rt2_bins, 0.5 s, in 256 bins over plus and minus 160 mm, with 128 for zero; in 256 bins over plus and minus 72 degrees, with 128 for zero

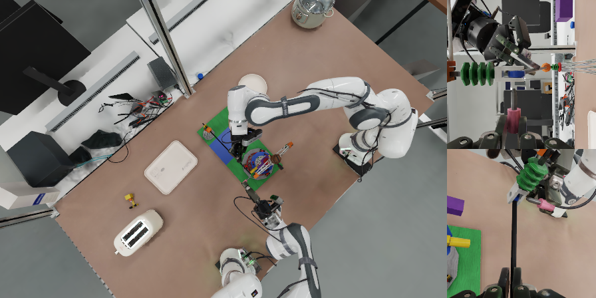R 412 104 277, -61 49 -63, 12 84 53, 6. L 306 168 298, 99 -11 0, 0 0 -100, 12. Camera 409 205 1181, 10 -9 -99, -68 -74 0

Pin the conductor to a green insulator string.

0 129 128 128 128 128 128 255 128 125 127 128 128 128 254
